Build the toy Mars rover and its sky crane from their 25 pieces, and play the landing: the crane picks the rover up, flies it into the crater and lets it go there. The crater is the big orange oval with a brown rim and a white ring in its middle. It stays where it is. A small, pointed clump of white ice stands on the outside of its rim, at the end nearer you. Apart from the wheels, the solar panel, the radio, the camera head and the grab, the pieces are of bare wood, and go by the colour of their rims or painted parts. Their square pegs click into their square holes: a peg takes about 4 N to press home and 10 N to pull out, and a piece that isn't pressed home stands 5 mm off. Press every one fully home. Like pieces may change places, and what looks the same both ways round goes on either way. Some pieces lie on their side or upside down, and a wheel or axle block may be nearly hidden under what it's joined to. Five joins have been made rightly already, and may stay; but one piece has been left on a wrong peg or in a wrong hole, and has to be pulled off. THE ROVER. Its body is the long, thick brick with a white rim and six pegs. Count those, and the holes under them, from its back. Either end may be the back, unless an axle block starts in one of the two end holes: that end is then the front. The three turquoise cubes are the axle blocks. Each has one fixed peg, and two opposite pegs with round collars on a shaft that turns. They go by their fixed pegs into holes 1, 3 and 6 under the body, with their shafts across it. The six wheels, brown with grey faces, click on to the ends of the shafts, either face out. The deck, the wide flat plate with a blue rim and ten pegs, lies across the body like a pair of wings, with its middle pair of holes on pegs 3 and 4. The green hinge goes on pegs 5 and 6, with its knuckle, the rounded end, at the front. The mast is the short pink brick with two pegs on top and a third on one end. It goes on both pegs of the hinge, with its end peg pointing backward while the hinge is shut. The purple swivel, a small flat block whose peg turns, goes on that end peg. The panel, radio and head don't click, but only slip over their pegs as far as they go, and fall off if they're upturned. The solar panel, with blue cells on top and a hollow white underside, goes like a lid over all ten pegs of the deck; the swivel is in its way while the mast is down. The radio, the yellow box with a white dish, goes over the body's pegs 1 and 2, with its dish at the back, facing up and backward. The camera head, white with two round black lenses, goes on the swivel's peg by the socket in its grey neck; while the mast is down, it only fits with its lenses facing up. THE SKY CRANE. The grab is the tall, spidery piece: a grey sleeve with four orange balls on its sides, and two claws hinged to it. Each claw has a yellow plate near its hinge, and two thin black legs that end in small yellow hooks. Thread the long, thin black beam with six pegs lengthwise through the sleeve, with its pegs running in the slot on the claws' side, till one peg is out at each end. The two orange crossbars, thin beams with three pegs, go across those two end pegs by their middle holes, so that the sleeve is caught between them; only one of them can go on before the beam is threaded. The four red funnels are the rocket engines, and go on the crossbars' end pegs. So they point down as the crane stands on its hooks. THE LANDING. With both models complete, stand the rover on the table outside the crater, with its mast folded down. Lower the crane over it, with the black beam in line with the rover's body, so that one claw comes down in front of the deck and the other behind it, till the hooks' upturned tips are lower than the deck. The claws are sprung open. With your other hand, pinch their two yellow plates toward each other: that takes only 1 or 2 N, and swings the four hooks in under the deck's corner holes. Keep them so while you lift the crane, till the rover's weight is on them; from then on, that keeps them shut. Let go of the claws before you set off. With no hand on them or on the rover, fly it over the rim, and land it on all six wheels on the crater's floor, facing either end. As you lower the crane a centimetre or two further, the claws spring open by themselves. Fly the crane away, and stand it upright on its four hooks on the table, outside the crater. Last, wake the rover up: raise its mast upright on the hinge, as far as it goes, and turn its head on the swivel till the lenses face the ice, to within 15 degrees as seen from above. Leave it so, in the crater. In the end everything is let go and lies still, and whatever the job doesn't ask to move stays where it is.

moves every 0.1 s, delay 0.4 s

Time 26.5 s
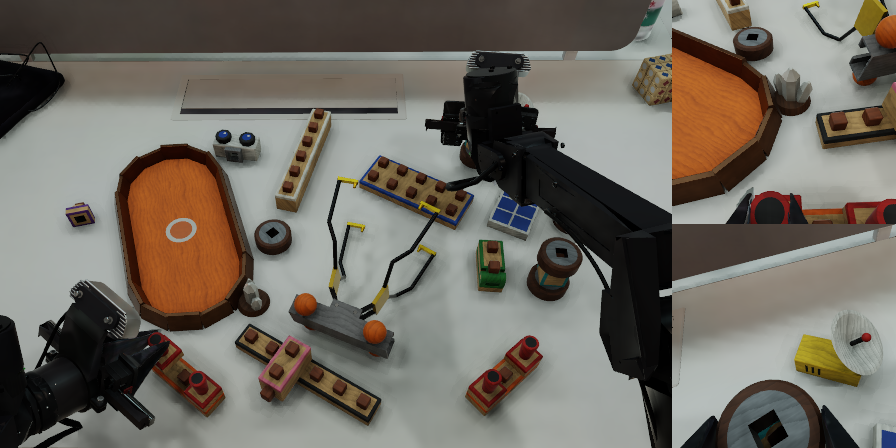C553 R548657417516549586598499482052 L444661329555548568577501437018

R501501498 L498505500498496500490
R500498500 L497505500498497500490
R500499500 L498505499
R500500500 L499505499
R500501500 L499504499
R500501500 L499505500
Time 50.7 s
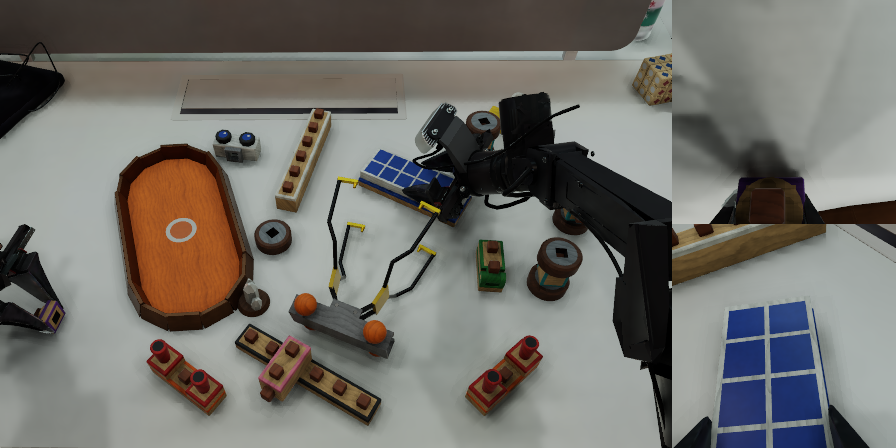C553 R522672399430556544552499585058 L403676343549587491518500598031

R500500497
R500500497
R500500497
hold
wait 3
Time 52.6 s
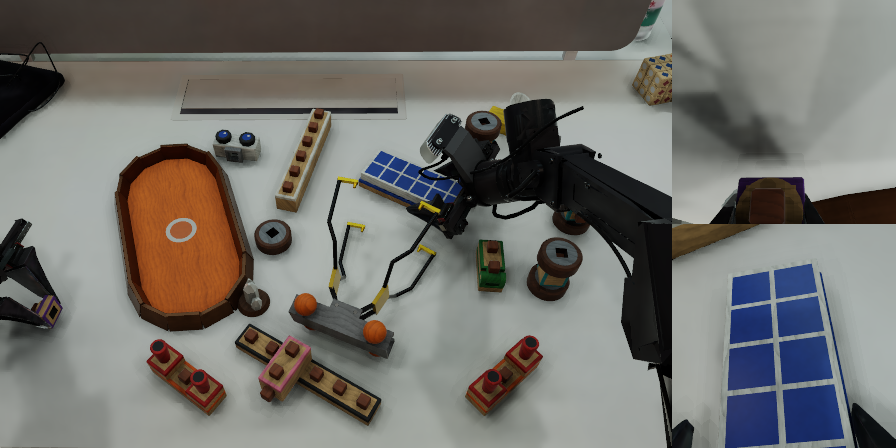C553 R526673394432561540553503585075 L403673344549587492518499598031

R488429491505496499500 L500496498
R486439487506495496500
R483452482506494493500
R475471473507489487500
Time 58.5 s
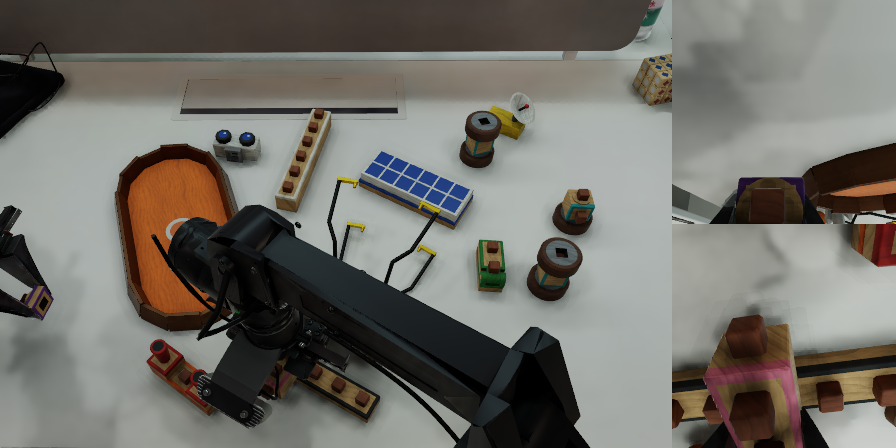C553 R480669327507599512415500552031 L404665341548587493521496598031

R495464459499506531490 L548475489542540503490
R491465462498506534490 L547475489541540503490
R497468471497509538490 L547474489541540503490
R502469479496511541490 L548474488541541504490
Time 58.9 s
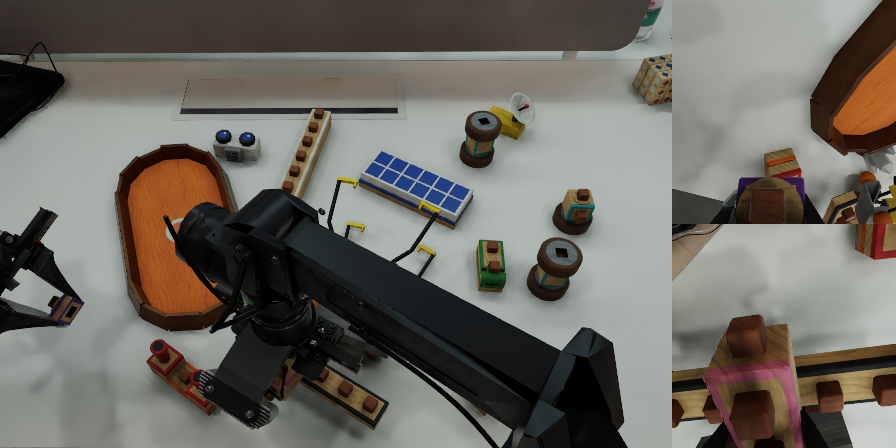C553 R483660321499600510417494555031 L419656335545589509555464576031

R505468491496512544490 L548473488542541504490
R505468497497511545490 L547473488542540503490
R507467505499509544490 L547473488542539503490
R508465512500508541490 L547473487543539502490
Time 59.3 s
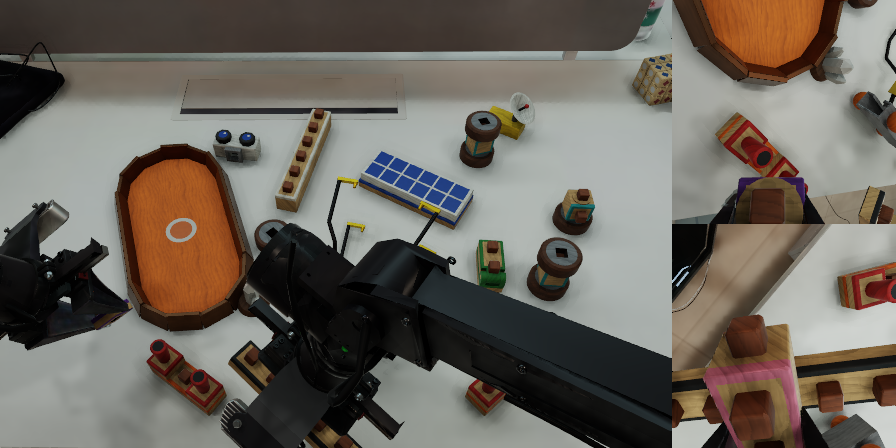C553 R486651307463592508431467564031 L437647328550582528582445517031

R510464524503507536490 L548471487544538502490
R512464531505506531490 L548471487544538501490
R511467531506504525490 L548470486545536500490
R509470527506501521490 L547471485546535498490
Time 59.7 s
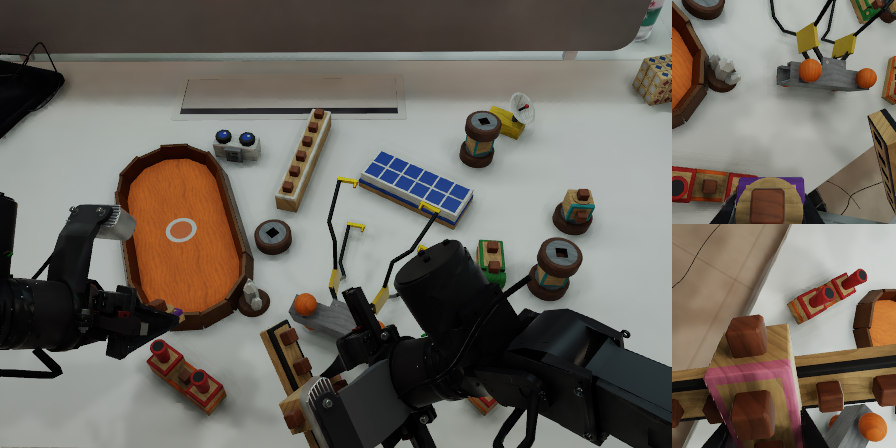C553 R493644308423562515469443576031 L456636321564566539573462444031

R506476518505499516490 L547470485547533497490
R504480512505498512490 L547470485547532495490
R500484504504498507490 L543471486543528494490
R498487499503497505490 L538473487539524494490
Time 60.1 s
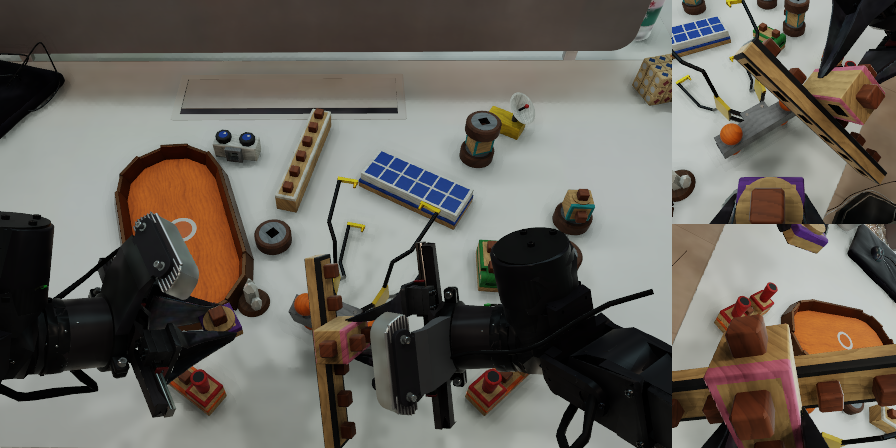C553 R498637319411539525493436576031 L471628316578550537544498410031

R498490496502497503490 L530482492531518494490
R498490496502497503490 L524490497524513495490
R498490497502497503490 L515499506514507496490
R498490497502497503490 L509504511507503497490
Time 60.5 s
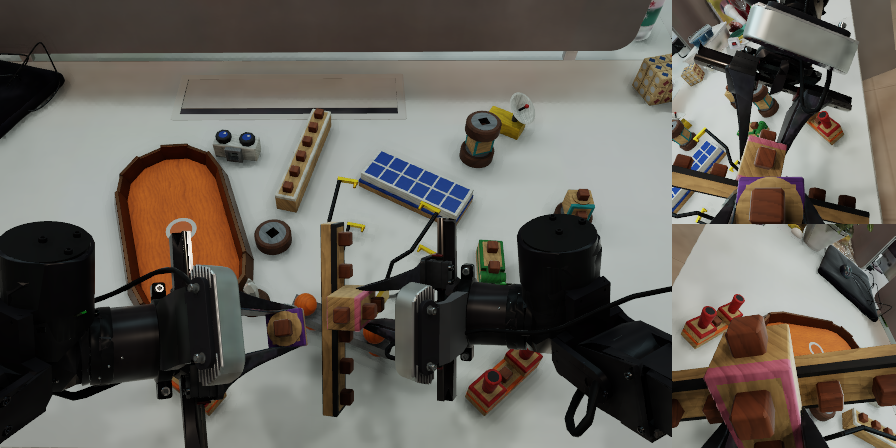C553 R500634324408529527501433574031 L489618309593529524507550414031

R498491498502498503490 L505503508504501498490
R499493499 L503500503503501499490
R499495499 L502497501503501499490
R500498499 L502497502
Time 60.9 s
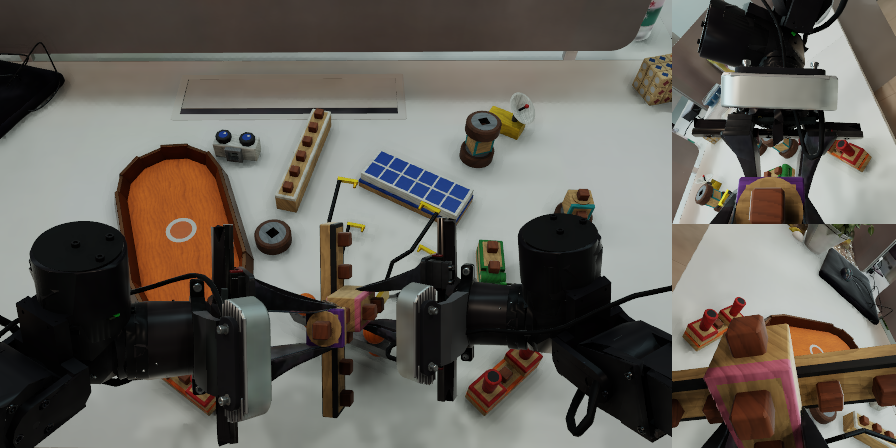C553 R500634323407528526500433574031 L495617310596522519500565424031

L502498502
L502498501
L502497501
L501497501
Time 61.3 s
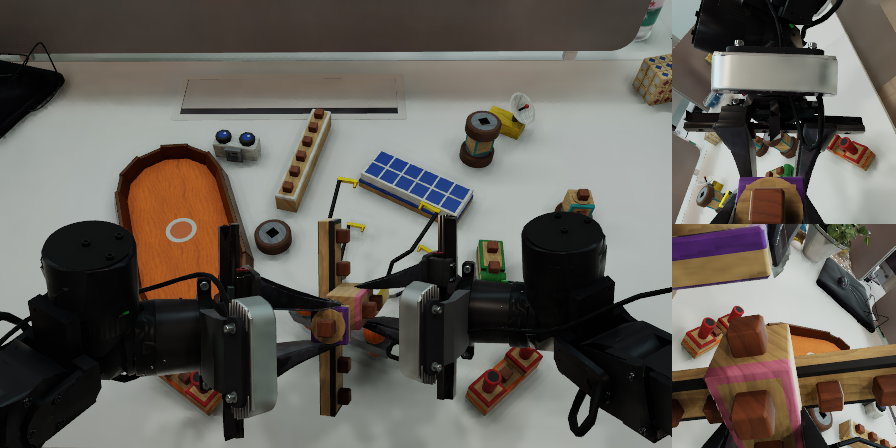C553 R499632323407526525501432573031 L495618310596522519500566425031

hold
hold
hold
hold
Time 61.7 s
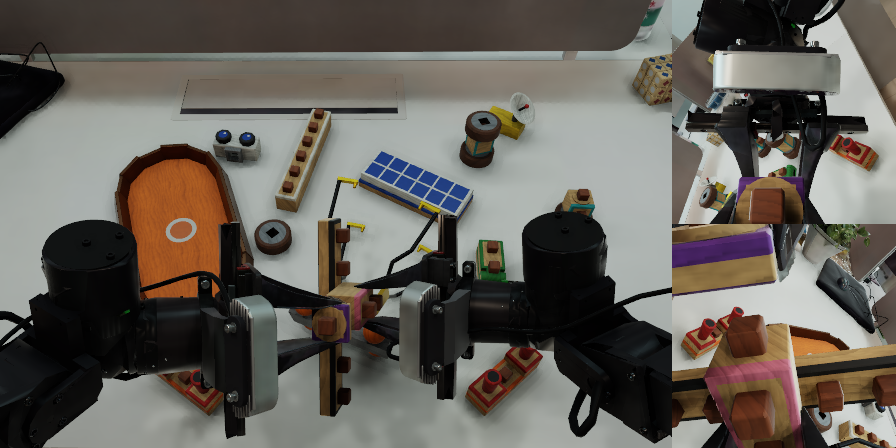C553 R499632323407526525501432573031 L495618311596521519500567426031

hold
L500501499501499501490
L500501498502498503490
L499502501501497503490
L500504502
L500507505
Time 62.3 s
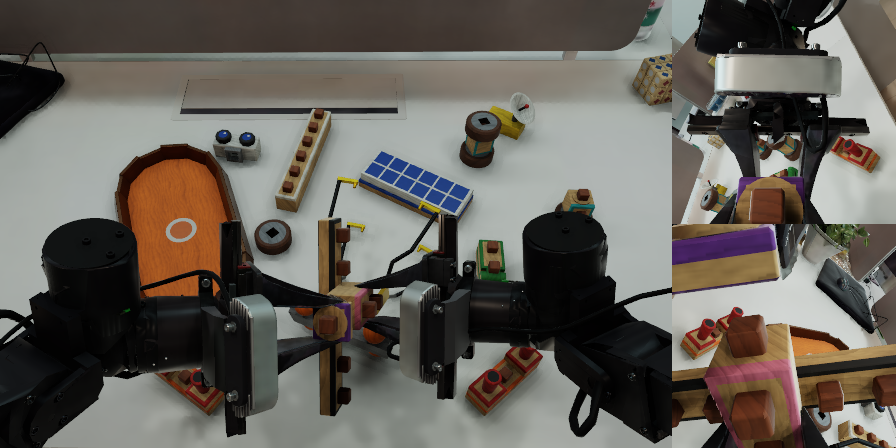C553 R499632323407526525501432573031 L495617311596521519500567426031

L500509507
L500508507
L500506505
L500505502
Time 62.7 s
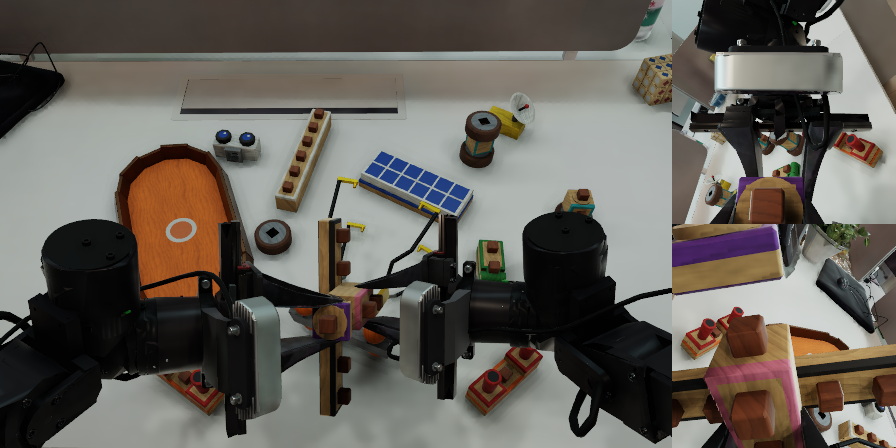C553 R499632323407526525501432573031 L495618311595523521500568427031

L500504501
L500504501
L500504501
L500504501
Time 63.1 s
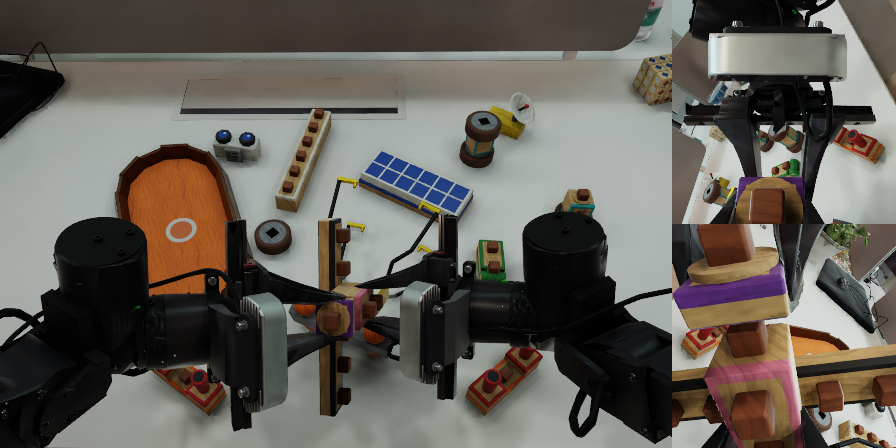C553 R499632323407526525501432573031 L496620313595523521500568427031

L500504501
L501505502
L501506502
L500505501
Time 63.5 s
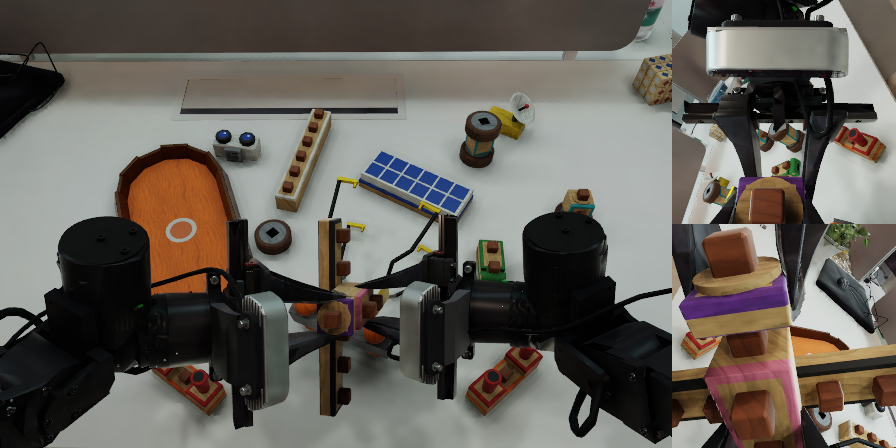C553 R499632323407526525501432573031 L496620314595523521500569427031

L499504501
L499504501
L499504501
L499504501
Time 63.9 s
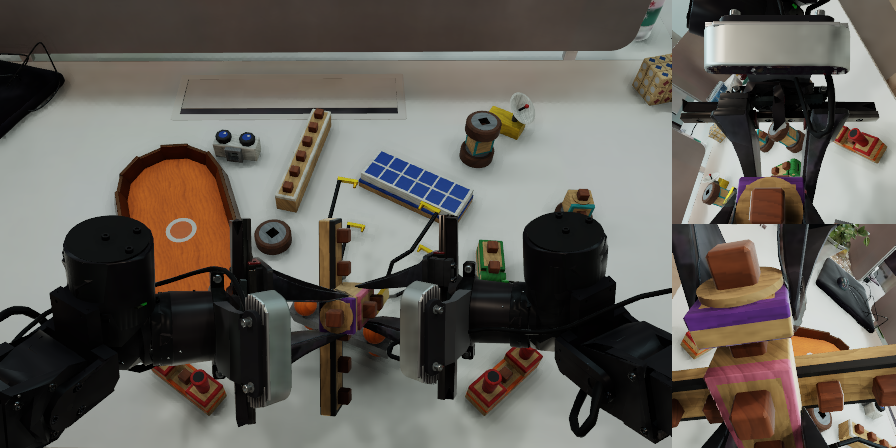C553 R500632323407526525501432573031 L497621314595522520500569427031

L499504501
L499504501
L499504501
L499502501
L499502501
L499502501
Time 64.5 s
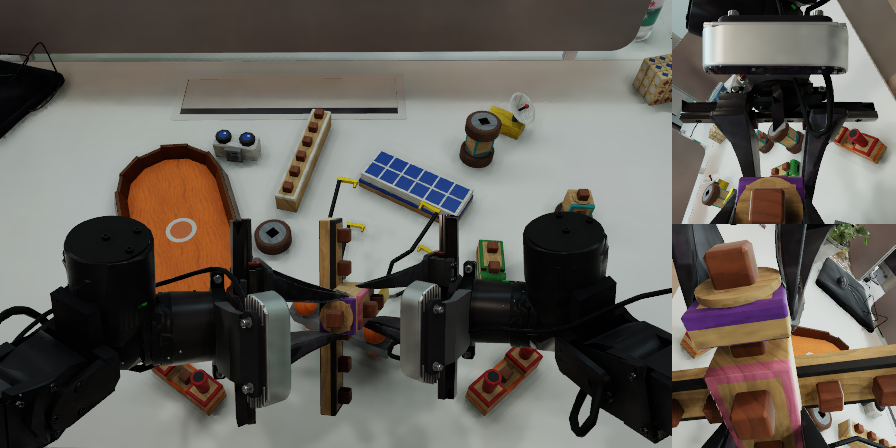C553 R500632323407526526501432573031 L496621314595522520499568427031

L500502501
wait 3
L501500500498497496490
L502499499497495491490
L502498500497496493490
R499498500 L501498501498498496490
R499498500 L500499501502507505490
R499498500 L500499500505514513490
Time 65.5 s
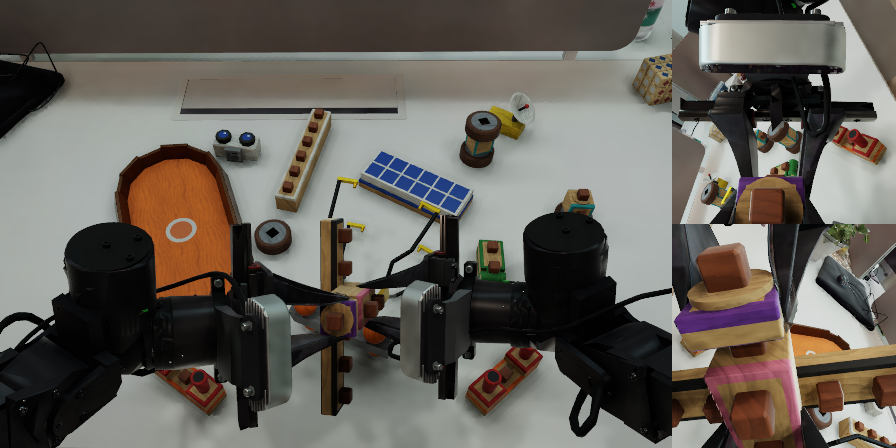C553 R500632323407527526501433574031 L497622314596519523504568427031

R498499499 L500500499504512511490
L499500497503506504490
R500504498 L501501496501500497490
R500503498 L502501496498496493490
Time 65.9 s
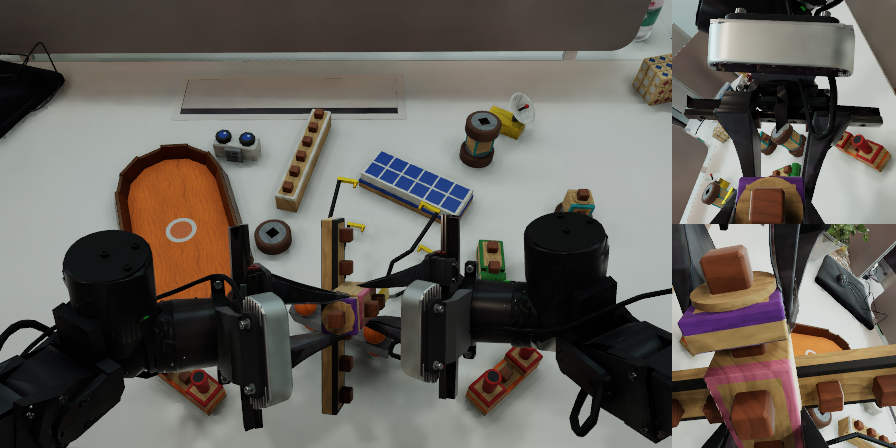C553 R500632324407526526502432573031 L497622315596521520501567426031

L501499497498496495490
L501496500499498497490
R500498501 L501496500
R500498501 L501496499
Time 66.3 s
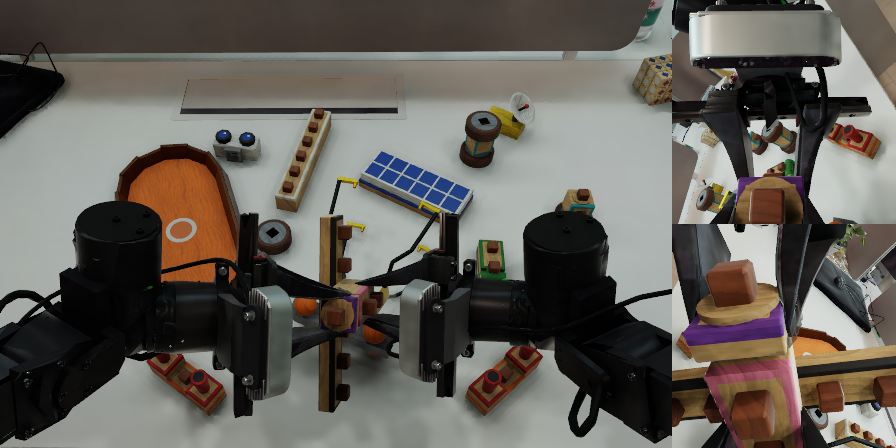C553 R500632323407526526502432573032 L497622315596524517495569428031

L501497499
L501497499
L501497498
L500498499
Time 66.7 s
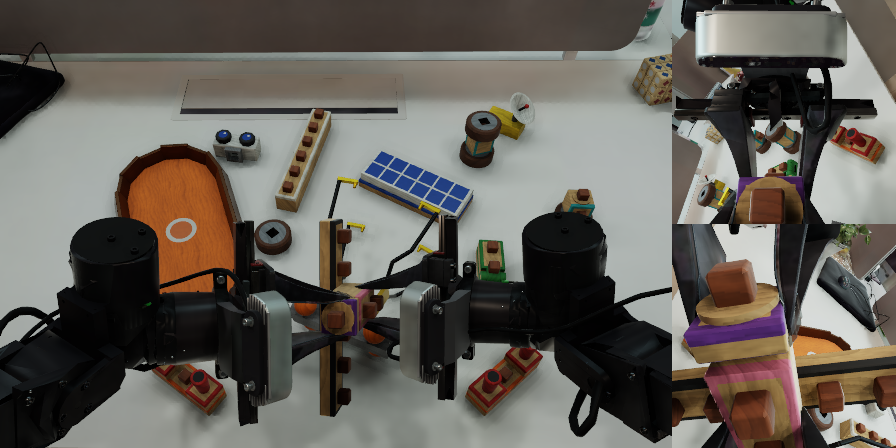C553 R500632323407526525501432574032 L497622315596522519499568427031

hold
L500498499
L501498499
hold
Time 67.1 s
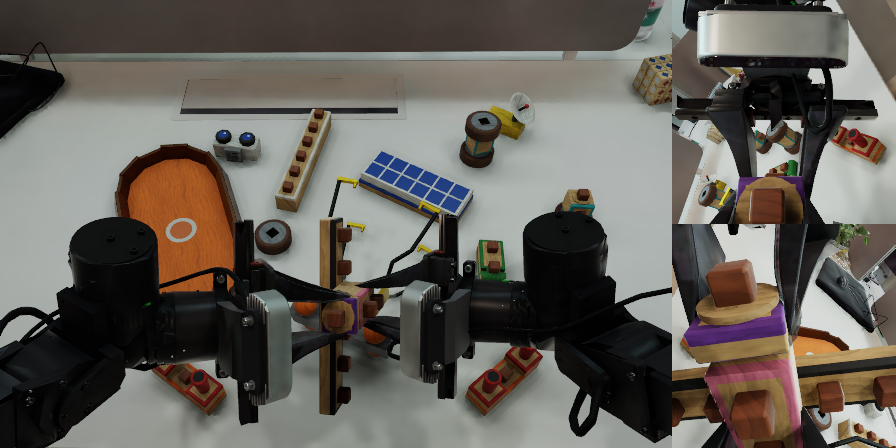C553 R500632323407526526501432573032 L497622315596521519500568427031

hold
L501512514499503500490
L502526529497504501490
R499500498 L503532532496503501490
R495496493500495502490 L502532532495499502490
R492490488502492503490 L499525525496495503490
R489486484503489505490 L497520520496492505490
R487484482503487506490 L496517517497490506490
R487483482504487506490 L496517517497489506490
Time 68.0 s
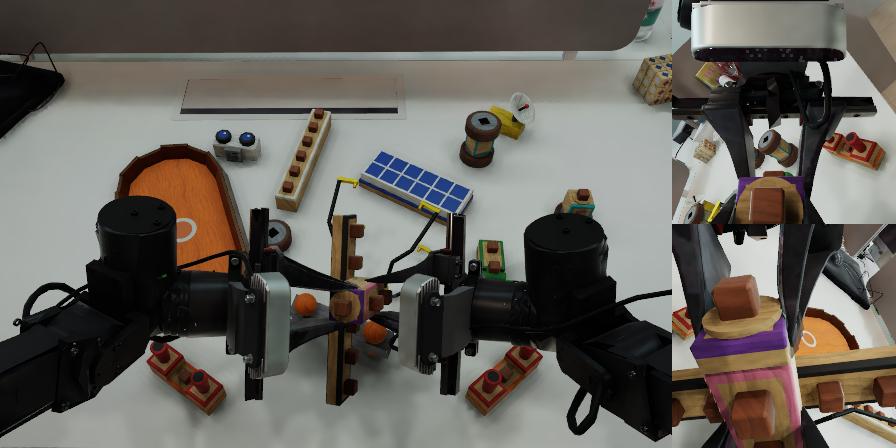C553 R502635327411531533505434575032 L499627320598517507494567426031

R487483482504487506490 L495504502500488507490
R487483482504487506490 L493491487504486508490
R489485484503489505490 L493486484504487507490
R495493491501494502490 L494487485503491505490
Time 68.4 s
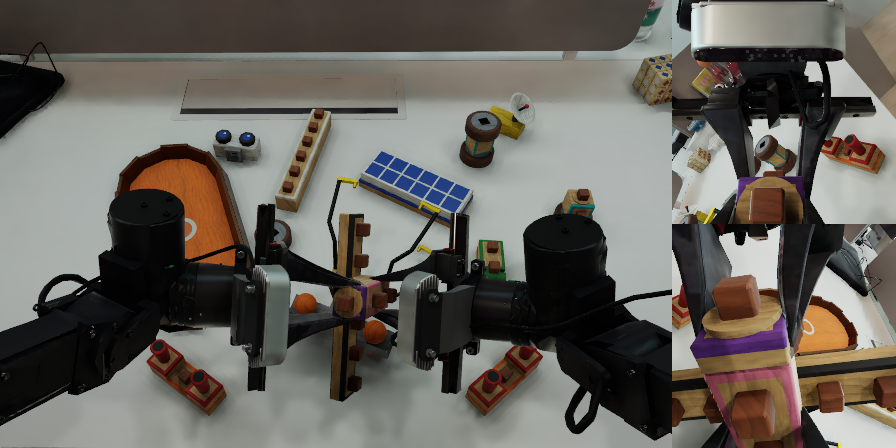C553 R503637328412532535506435575032 L499628321599516504492566425031

R499503498 L497498495501495504490
R502507502498502498490 L499505503500497503490
R504508504498504498490 L500506505
R503507504498503498490 L500505505
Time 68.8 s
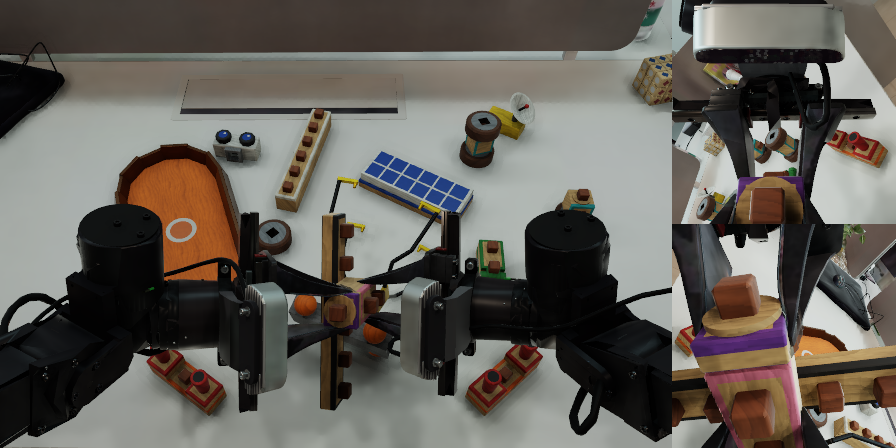C553 R499630323406524525501431573032 L497622315596521516497569428031

R503505504499503498490 L500504504
R502505503499503499490 L500504504
R502504503 L500503504
R502503503 L500503503
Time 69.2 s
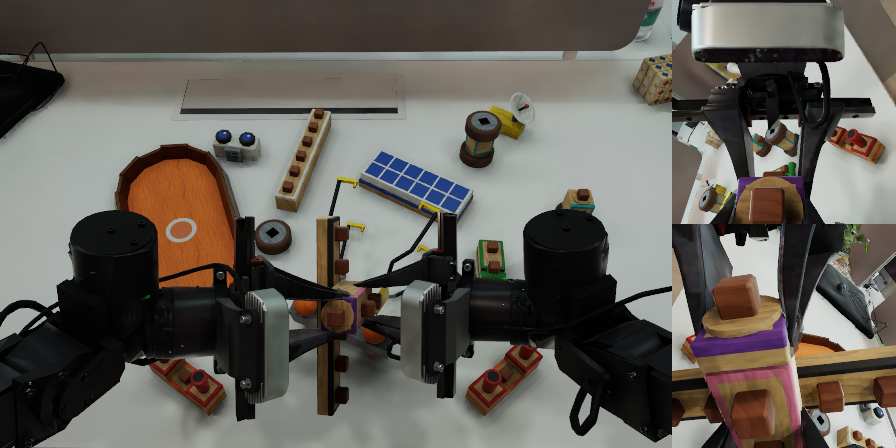C553 R499631323406525524501431573032 L497622315596522517497569427031

R502502503 L500502503
R501502503 L499501503
R501502503 L499501503
R501501502 L500501502
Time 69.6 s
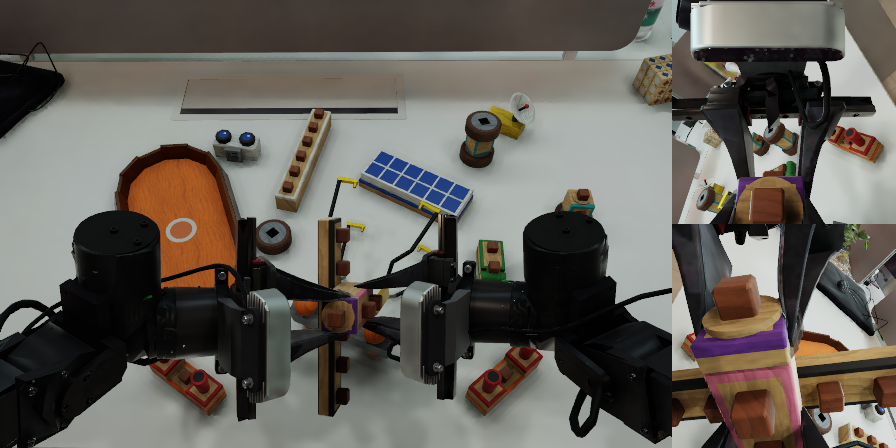C553 R499631323406525525501432573032 L497623315596522517497568427031

R501501502
R501501502
hold
L499500501500500499524
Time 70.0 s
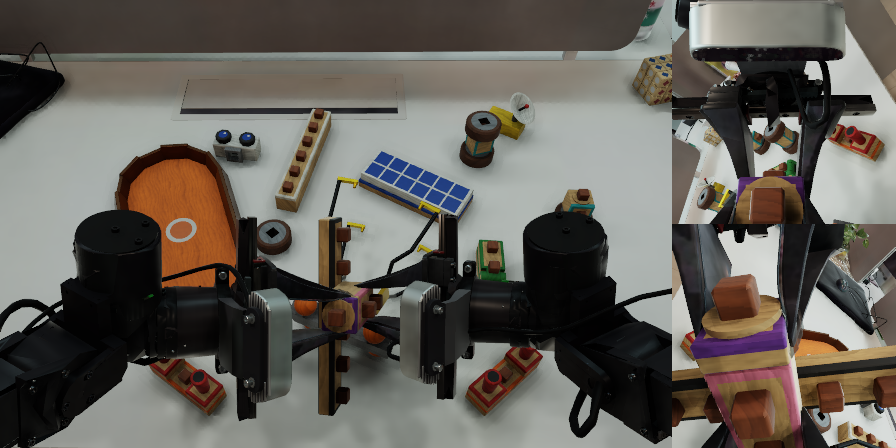C553 R499632323407525525501432573032 L497623315596523518497569427031

L499500501500500499524
L501498497499502498517
R502500502 L501497494499504498500
R501500502 L490495492499504499500
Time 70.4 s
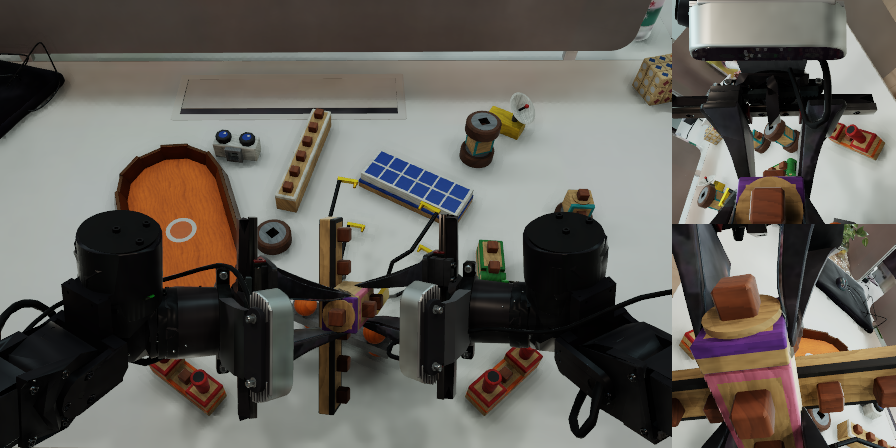C553 R499632323407526526502432573032 L497623316595524520498569428036

L479493491499503499500
R501492499502502506490 L471492491496502500489
R502483496505503513490 L470492491493501500489
R503470493508503522490 L480492495482501499493
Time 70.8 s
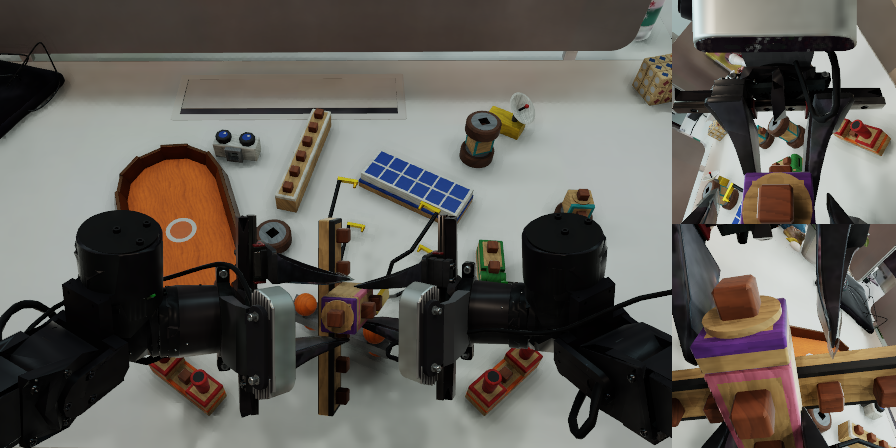C553 R499632323407526526501432573032 L496623317595523520498569428053

R503460491510502529490 L490491499472500498500
R503459490510500529490 L496491503458499498500
R503462492509499526490 L498491503449498498500
R503471494507498519490 L498490504444497498500
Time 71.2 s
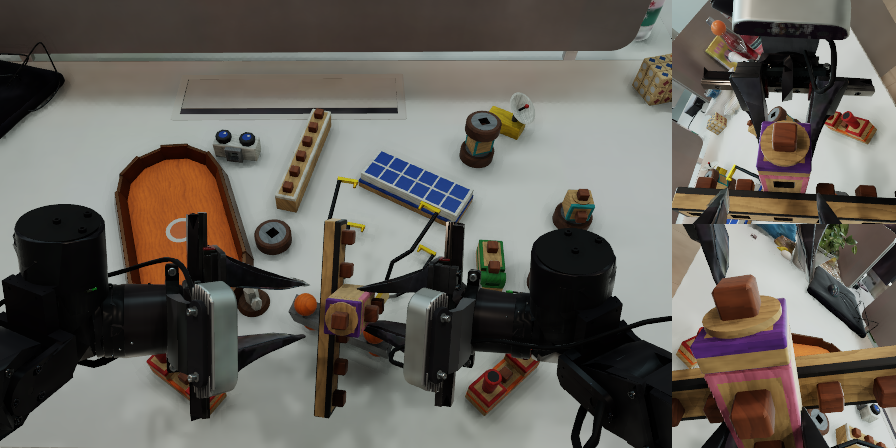C553 R500630322405517528509431572032 L486620315595524519499565424043

R503479496505499514490 L498489503442496498500
R503488498503500508490 L498489502447496498500
R502493500501501504490 L498489500451496498500
R501496502 L498490500459497498500
